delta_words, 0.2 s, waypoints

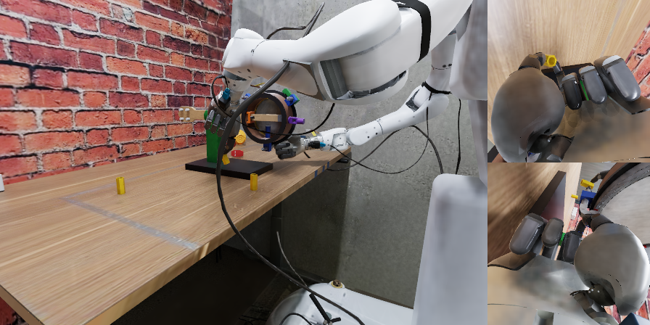R 97 143 963, -52 4 -85, 74 -47 -48, 0, tips -54 -159 221, -55 -164 221, -30 -140 134, -6 -137 139, 10 -146 127. L -60 144 793, -28 94 -19, -46 4 89, 15, tips -55 158 215, -56 184 217, -28 153 120, -7 157 116, 12 161 110. Camera 242, 0 22 98, 100 0 0

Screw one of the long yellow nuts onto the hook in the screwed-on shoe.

Rt500500500i500500500m500500500 L right 4 away 2 tipaway 1 ccw 5 tipright 7 close 15t500500500i500500500m500500500r500500500
